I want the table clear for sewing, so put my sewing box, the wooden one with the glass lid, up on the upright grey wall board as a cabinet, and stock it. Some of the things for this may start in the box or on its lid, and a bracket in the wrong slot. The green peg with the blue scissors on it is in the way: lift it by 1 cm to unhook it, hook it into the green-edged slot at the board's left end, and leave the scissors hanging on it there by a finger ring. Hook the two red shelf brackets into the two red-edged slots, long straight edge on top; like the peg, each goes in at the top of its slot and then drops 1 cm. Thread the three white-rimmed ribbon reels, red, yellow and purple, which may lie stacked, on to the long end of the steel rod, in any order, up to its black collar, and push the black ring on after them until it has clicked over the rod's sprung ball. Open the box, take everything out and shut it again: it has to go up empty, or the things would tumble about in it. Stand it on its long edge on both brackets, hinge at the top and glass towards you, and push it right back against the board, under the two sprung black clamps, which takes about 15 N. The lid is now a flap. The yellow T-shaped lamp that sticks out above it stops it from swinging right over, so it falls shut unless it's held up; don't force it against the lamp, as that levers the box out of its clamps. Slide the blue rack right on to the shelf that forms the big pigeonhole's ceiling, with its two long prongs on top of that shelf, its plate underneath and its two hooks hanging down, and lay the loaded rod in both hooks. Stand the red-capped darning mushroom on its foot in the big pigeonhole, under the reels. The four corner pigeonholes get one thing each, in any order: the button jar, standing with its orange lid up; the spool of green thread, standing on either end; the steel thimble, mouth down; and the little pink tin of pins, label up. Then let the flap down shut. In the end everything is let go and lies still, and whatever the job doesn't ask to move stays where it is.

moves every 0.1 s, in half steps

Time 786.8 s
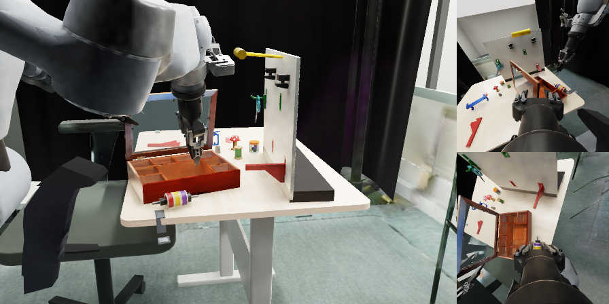C517 R480573465501593538540534415024e471507346 L443560503586551494482521404059e300477512

L545538417550534494505
L540546414550534497500
L530558423550532497500
L528564431550532494500
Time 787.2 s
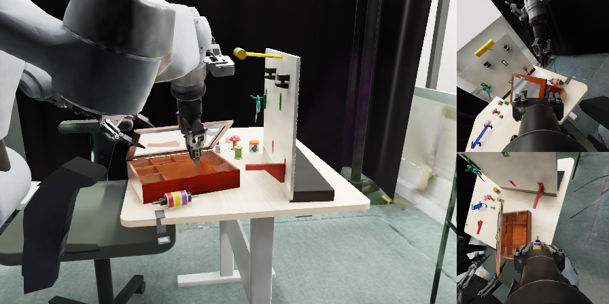C517 R480574465501593538540534415024e471507346 L451570489586550494462556426062e312490527

L517568445543528497500
L513564457538524499500
L504552468529518498500
Re504488498 L495542472522514499500
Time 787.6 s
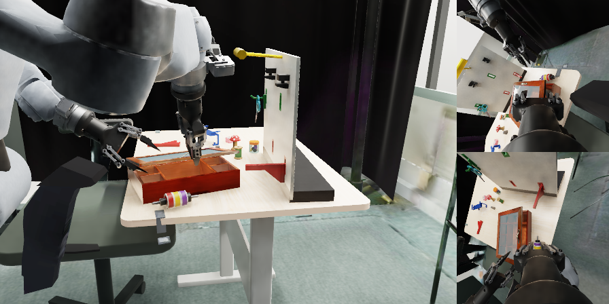C517 R480574465501593538540534415024e471506346 L453581481586550493454573450062e322501532

Re505488499 L479524476512508500500
L466510478
L459504479
L458502476
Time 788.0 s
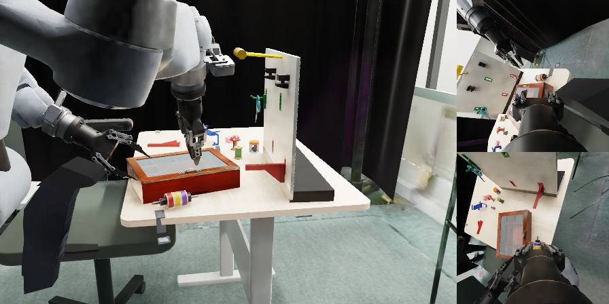C517 R480573465501593538540534415024e471505346 L446584478586550493453575454062e321501532

L474500485
L488502493
hold
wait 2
R496506519 L484470504498498499500
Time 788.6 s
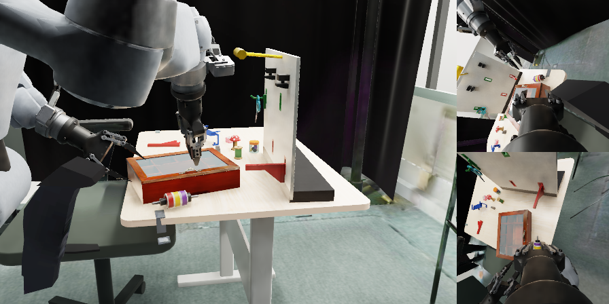C517 R480574466501593538540534415024e472505347 L444583477586550493453575453062e320497532

R493512537500502500500 L468442512496498500500
R489514547 L470446552487492502487
R490518545 L482460591481488501487
R490518545500502500500 L490474619479484500480
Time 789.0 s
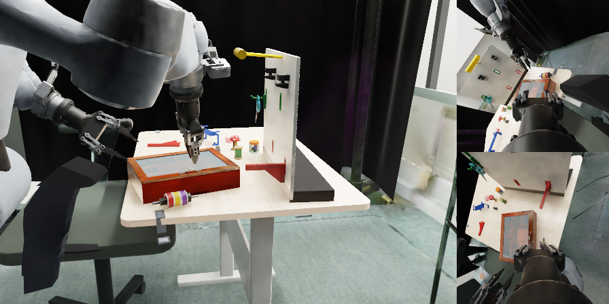C517 R478576475502592538540534415024e472507355 L439573488587549493457568441049e318479535

R490518545 L489482628478482501487
R490518545 L488492634478482501492
R490518545500502500500 L489494636478482501500
R494512527 L488500638478482501500e454492451
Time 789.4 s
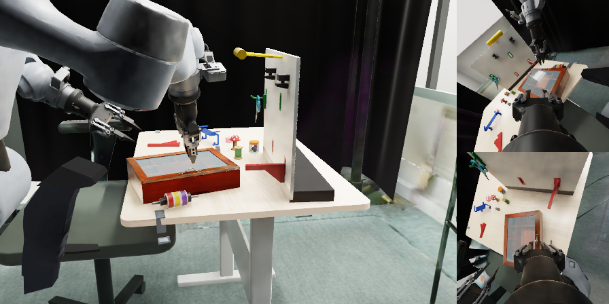C517 R476578483502592538539534415024e472509363 L437571513587549494464554424039e313467530

R496506507 L489500636478482501500e456512452
L491498640478478501500
L492496638478480501500
L490500635477482500500e496524495
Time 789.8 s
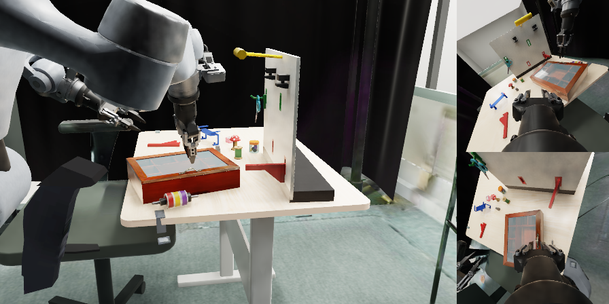C517 R476579484502592538539534414024e472509364 L435571538587550496475537411039e309468525

L490502635477482500500e497536498
L491506636478480499500
L493514629479482500500
L491530620480484502500
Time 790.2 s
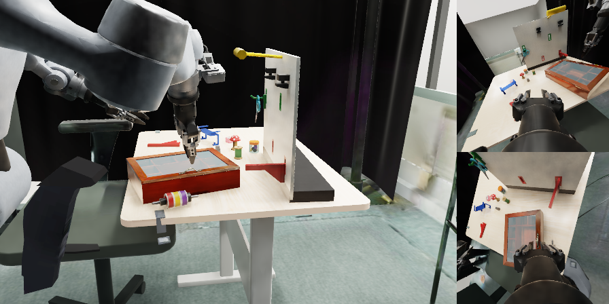C517 R476579484502592538539535414024e472509364 L433573563587549499487520403039e312475528

L490540614480484502500
L490558602480486502500e540552535
L490570598483486502500e546560536
L491578596483486502500
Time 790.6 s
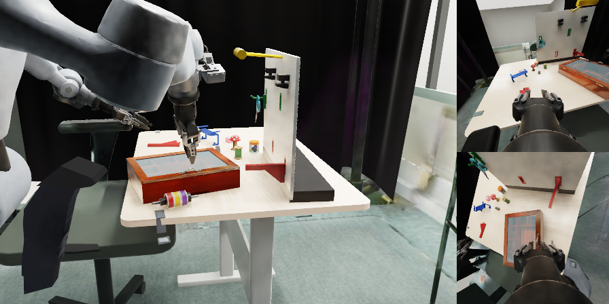C517 R476579484502592538539534414024e472510364 L432584582587549500497505400039e320483536

L491582592483486502500
L491552560492492502500
L493520524
hold
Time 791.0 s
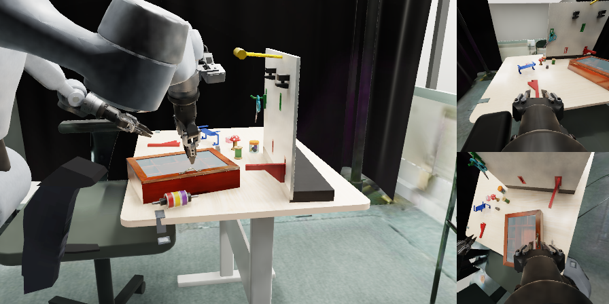C517 R476579484502592538539534414024e472510364 L430593592587550502502500400039e327491540

hold
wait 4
R500514507 L511516497
R502528513 L522534494
R497536514 L526542494500498500494
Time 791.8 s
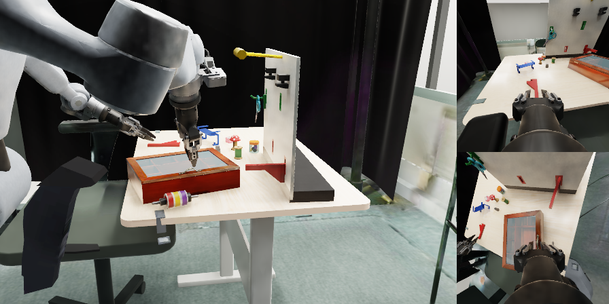C517 R477582485503592538538535414024e472511365 L433597591587550501502500400038e329493541

R496538511499500502500 L525542496500498500494
R496522507499500502476 L515526497500498500463
R496510502499500502476 L504508500500498500466
R497500501500500500486 L497502501500500500479
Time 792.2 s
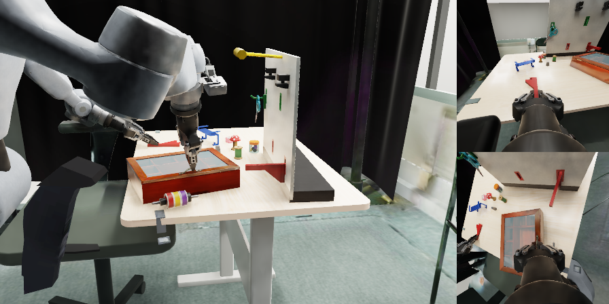C517 R477586486502592538537534414008e471512366 L436601590587550502502500400014e331497541

R496500502500500500493 L497502501500500500488
R496500502500498500493 L497502501500500500488
R496500502500498500493 L497502501499498502488
hold
